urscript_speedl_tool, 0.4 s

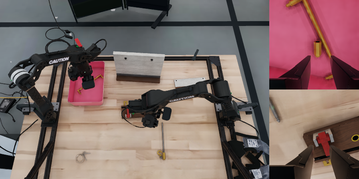R 76 976 319, 2 99 16, -97 -2 25, 21. L -253 979 511, 1 100 -1, -25 1 97, 25. Camera 1041, -1 91 41, 100 1 0

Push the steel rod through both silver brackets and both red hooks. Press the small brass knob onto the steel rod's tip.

speedl(in_tool([0.038, -0.029, -0.005, 0.01, -0.08, 0.69]), a=5) # right
rq_move(188) # right
speedl(in_tool([0.000, 0.000, 0.000, 0.00, 0.00, 0.00]), a=5) # left
rq_move(180) # left
